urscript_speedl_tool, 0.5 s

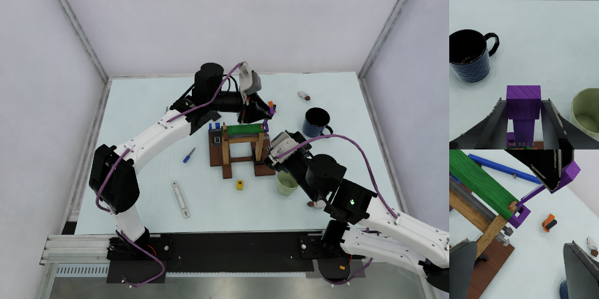R 127 667 410, -50 8 86, 73 -49 47, 59. L 105 656 503, 99 15 4, 4 2 -100, 21. Camera 961, -2 87 50, 100 3 0

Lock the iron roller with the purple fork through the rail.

speedl(in_tool([0.000, 0.000, 0.000, 0.00, 0.00, 0.00]), a=5) # right
rq_move(78) # right
speedl(in_tool([0.000, 0.004, 0.002, -0.01, -0.01, 0.00]), a=5) # left
rq_move(255) # left
